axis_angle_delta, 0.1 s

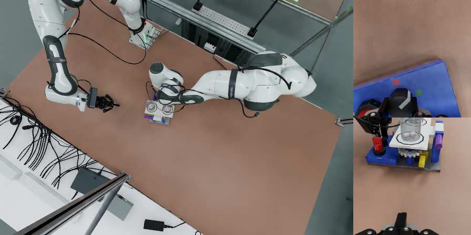R 587 -286 104, -39 69 -61, 87 49 0, 2. L 356 -63 60, 2 0 -100, -4 100 0, 32. Camera 594 201 971, -16 -10 -98, -51 86 -1

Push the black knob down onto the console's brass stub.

right position: 0.0 0.0 0.0; gripper: 0.2
left position: -0.1 0.1 -0.2; rotation: -0.02 0.04 1.00 21.1; gripper: 0.0
